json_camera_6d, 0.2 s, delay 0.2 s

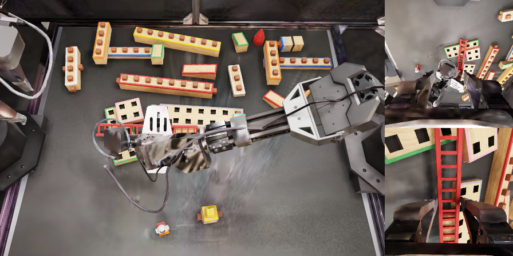R -74 9 760, -4 -17 98, 2 -99 -17, 31. L -284 -43 510, 31 40 86, 0 -91 42, 49. Camera 729, 0 -41 -91
{"right": {"position": [-0.074, 0.009, 0.760], "rotation": [-0.999, -0.015, -0.042, 0.022, -0.986, -0.168], "gripper": 0.031}, "left": {"position": [-0.284, -0.043, 0.510], "rotation": [-0.950, 0.127, 0.284, 0.003, -0.909, 0.416], "gripper": 0.049}}

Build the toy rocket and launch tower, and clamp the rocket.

{"right": {"position": [-0.069, 0.004, 0.737], "rotation": [-0.999, -0.015, -0.037, 0.020, -0.989, -0.144], "gripper": 0.000}, "left": {"position": [-0.284, -0.042, 0.510], "rotation": [-0.950, 0.128, 0.284, 0.003, -0.909, 0.417], "gripper": 0.050}}
